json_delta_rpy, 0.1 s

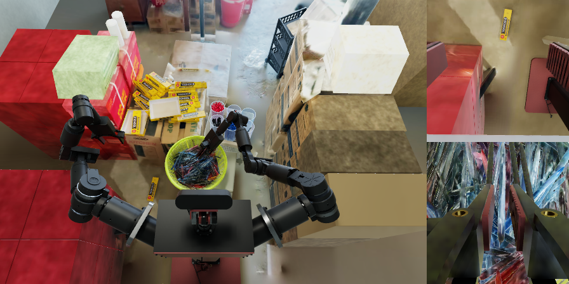R 436 43 71, -30 51 -80, 87 49 -2, 14. L 379 471 356, 4 1 -100, 3 -100 -1, 86. Camera -197 -10 1442, 47 -2 -88, 0 -100 2

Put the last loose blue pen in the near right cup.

{"right": {"position": {"x": 3.2, "y": -4.7, "z": -7.8}, "rotation": {"roll": -1.3, "pitch": -0.9, "yaw": -0.3}, "grip": 0.16}}
